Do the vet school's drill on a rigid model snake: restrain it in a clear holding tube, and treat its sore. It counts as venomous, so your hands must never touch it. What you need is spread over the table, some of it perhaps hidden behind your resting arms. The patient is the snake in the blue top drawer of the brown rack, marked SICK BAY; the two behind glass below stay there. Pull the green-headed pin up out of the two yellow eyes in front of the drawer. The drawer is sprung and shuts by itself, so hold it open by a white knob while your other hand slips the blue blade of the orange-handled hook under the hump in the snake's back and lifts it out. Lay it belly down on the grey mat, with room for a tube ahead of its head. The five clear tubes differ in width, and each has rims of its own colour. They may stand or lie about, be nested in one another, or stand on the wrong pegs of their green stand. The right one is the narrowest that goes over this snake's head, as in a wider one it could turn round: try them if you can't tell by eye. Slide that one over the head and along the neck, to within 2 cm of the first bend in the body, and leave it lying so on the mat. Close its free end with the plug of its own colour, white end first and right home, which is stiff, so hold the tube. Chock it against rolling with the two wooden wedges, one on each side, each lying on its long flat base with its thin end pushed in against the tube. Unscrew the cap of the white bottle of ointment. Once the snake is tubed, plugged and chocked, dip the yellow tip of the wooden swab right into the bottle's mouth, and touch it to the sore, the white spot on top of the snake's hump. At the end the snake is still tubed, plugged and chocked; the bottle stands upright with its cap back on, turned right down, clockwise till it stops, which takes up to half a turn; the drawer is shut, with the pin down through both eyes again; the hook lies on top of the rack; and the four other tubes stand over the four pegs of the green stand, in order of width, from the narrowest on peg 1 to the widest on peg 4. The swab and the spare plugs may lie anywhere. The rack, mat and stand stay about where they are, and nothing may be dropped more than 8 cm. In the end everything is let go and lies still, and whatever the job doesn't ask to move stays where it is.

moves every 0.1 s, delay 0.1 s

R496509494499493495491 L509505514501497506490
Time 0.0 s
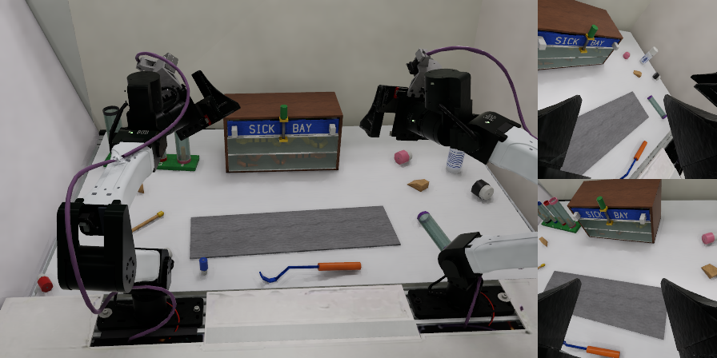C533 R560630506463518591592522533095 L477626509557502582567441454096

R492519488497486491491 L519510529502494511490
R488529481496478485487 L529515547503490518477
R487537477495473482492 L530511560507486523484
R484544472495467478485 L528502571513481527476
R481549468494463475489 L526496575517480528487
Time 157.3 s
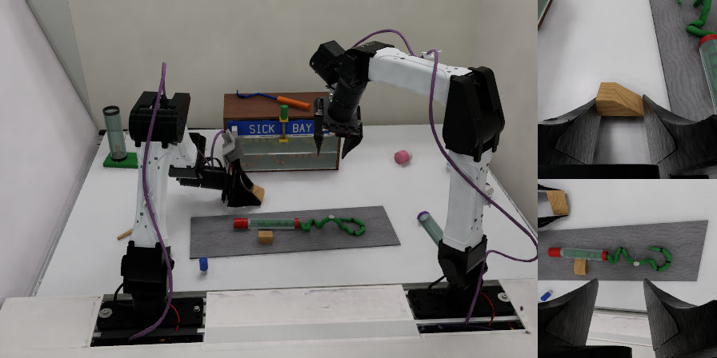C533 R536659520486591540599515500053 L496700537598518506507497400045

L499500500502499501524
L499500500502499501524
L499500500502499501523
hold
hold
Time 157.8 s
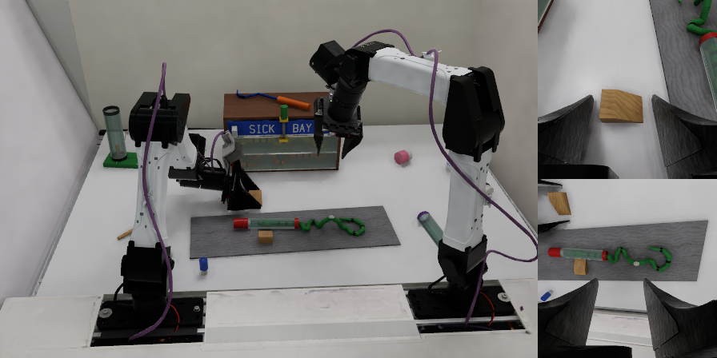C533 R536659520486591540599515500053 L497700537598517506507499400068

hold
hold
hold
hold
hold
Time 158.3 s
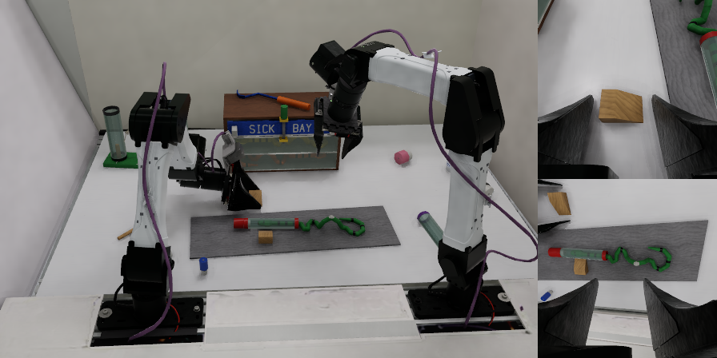C533 R536659520486591540599515500053 L497700537598518507507500400068

hold
hold
hold
R513494501502500500500 L497496499
R526487502504500501500 L493493499
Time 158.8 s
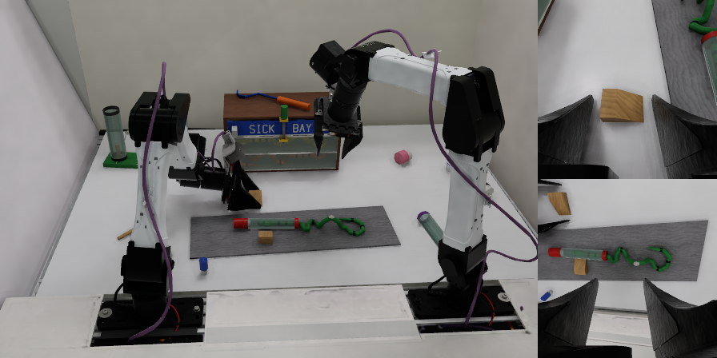C533 R536659520486591540599515500053 L496700537598519507508500400068

R540479503507499501500 L491491499
R545471504510498503500 L489488500
R543469504511497503500 L487485503
R539474504510496502500 L486483505503501498500
R530481505508495501500 L487480506504502497500
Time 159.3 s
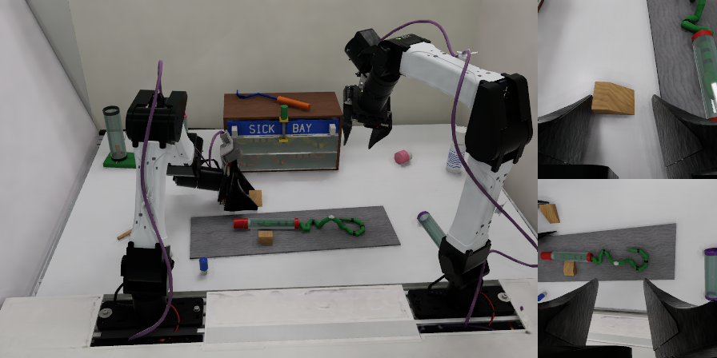C533 R551652521486588546598517497053 L494700535598521507508495400068

R524486504506494500500 L488478507505502497500
R515490504505494500500 L489477506506502496500
R509493503504495500500 L489475504506502496500
R503496502503495500500 L489474504505502496500
R499497502503496501500 L488472504505501495500
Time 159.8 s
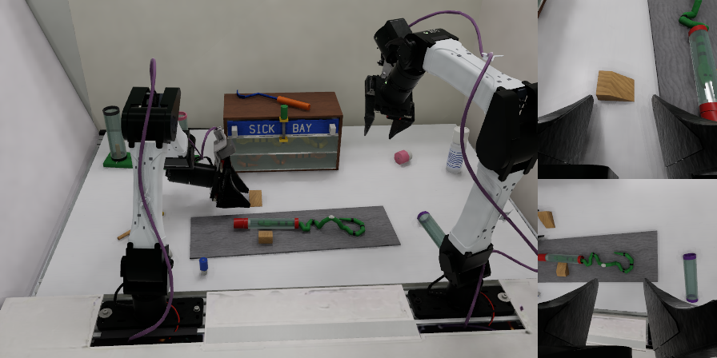C533 R562646522484584552598518500053 L490698535597523507509494401068

R498498502502497501500 L489471502504499496500
R497498503502498501500 L490472499503496497500
R497497504503498501500 L493471494500489500500
R497497504503498500500 L494475488495483503500
R498497504503498500500 L495476490491473508500
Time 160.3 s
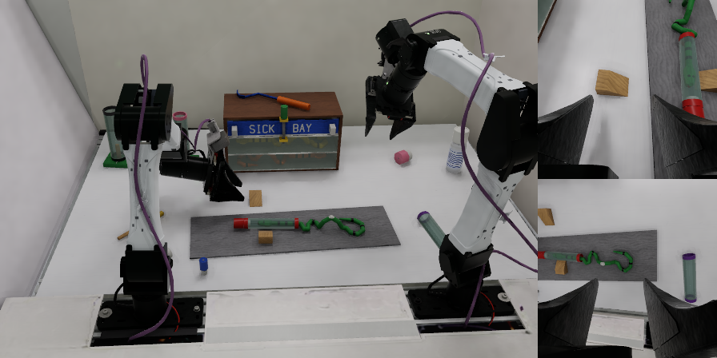C533 R562646521483584551598519502053 L486691531596525512514492401068

R498497503 L497474498489466512500
R498498502 L500476505487460515500
R499498501 L503480508484457516500
L502488513482454516500
L499496513479451516500
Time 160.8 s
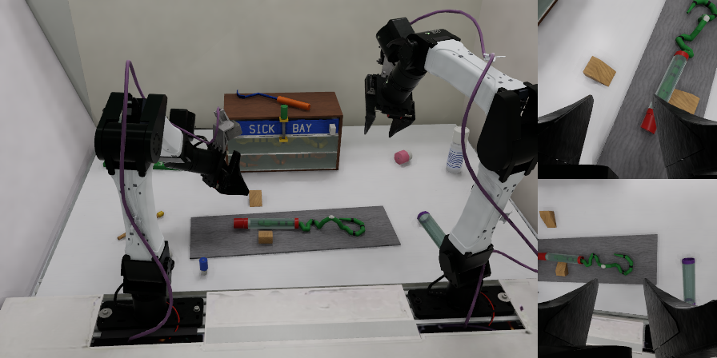C533 R562646523482583553598519504053 L487682525579546541552486416068

L498503513477449517500
L498500517478448518500
L499495525482449518500
L500500528483450518500
L499511527483455516500
